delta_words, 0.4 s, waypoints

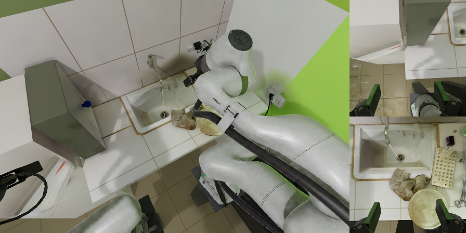R 95 584 534, -23 89 39, 86 0 50, 91. L -416 476 100, -25 86 45, 88 0 48, 91. Camera 961, 0 86 51, 100 0 0

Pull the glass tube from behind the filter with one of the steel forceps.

L left 2 up 2 near 6 tipnear 1
